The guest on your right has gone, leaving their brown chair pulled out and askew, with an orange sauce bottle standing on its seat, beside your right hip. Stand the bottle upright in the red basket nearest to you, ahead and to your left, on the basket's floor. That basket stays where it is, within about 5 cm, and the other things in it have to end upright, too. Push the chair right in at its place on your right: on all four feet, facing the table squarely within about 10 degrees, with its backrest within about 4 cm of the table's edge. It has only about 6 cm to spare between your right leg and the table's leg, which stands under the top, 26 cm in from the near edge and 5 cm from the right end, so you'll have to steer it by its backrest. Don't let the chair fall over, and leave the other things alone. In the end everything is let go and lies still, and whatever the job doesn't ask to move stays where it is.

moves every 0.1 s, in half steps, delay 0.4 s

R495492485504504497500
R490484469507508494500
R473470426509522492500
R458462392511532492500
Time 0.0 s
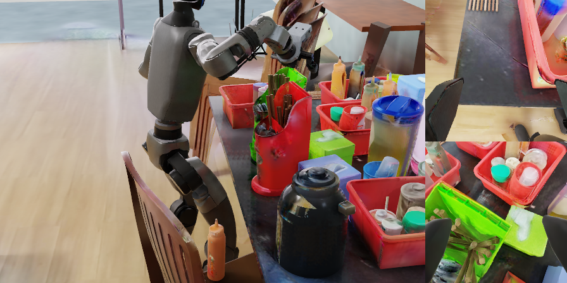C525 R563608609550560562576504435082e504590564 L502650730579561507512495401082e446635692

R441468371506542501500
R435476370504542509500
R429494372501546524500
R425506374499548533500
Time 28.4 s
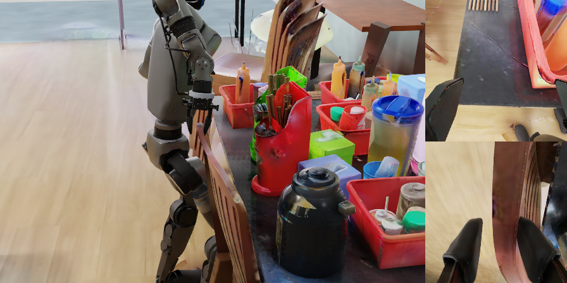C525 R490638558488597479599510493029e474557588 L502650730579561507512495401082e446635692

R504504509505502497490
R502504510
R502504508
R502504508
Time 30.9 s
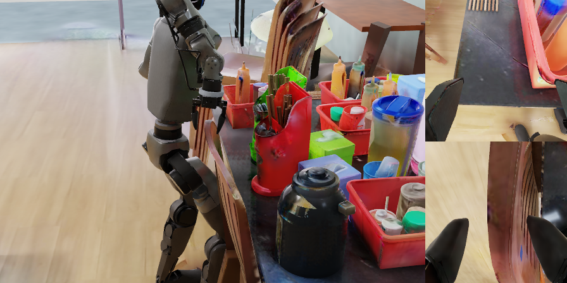C525 R496638563489599487599510487053e476557587 L502650730579561507512495401082e446635692

R477406497502500498513
R473420499504498497508
R475444497502498500507
R481462496e475510515
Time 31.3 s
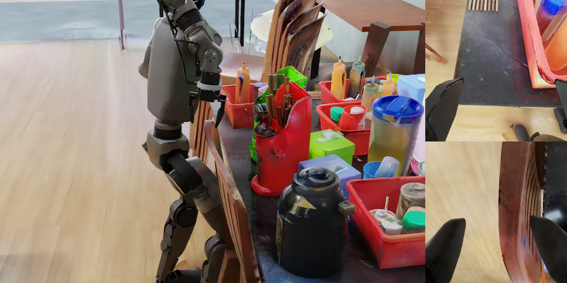C525 R493631563487598486598511487061e475555592 L502650730579561507512495401082e446635692

R491480498e480510504
R499490496
R501494496
R503496495
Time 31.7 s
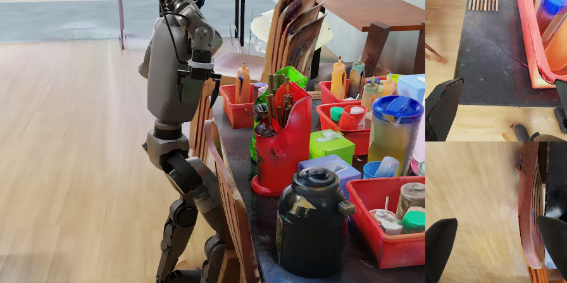C525 R488619563487598487599511487073e472552601 L502650730579561507512495401082e446635692

R503496495
R503496495
R502498498
hold
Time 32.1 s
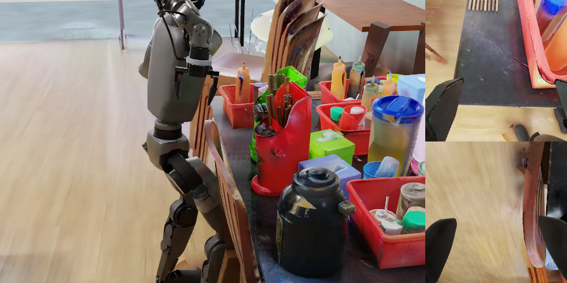C525 R487617563487598487599512488074e470553602 L502650730579561507512495401082e446635692

hold
hold
hold
hold
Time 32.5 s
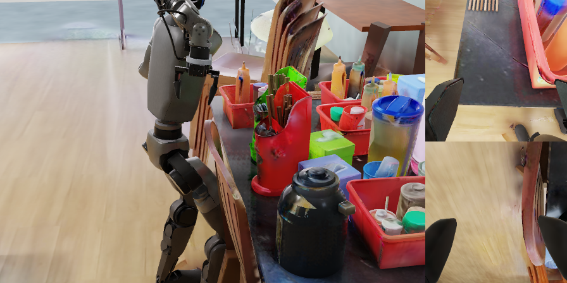C525 R487617562487598486599511487074e470554602 L502650730579561507512495401082e446635692

hold
hold
hold
hold
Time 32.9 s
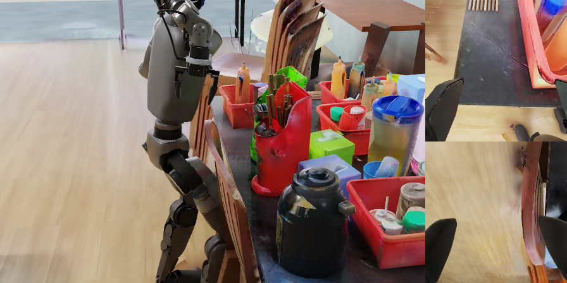C525 R488617562487598486599511487074e470554602 L502650730579561507512495401082e446635692

hold
hold
hold
hold
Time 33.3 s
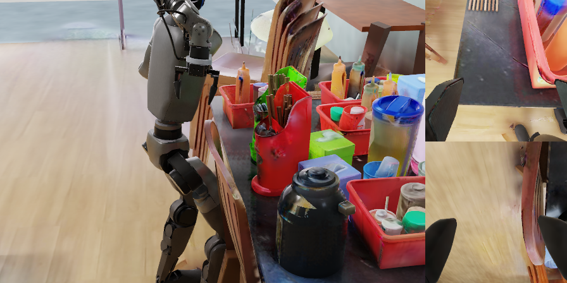C525 R488617562487598486599511487074e470554602 L502650730579561507512495401082e446635692

hold
hold
hold
hold
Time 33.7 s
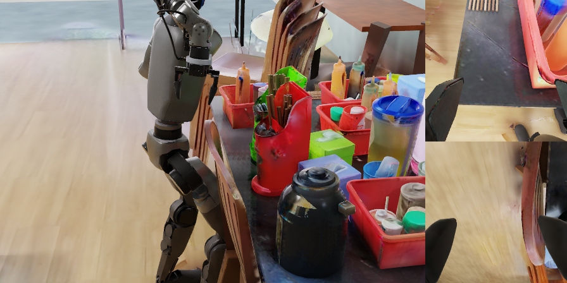C525 R488617562487598486599511487074e470554602 L502650730579561507512495401082e446635692

done
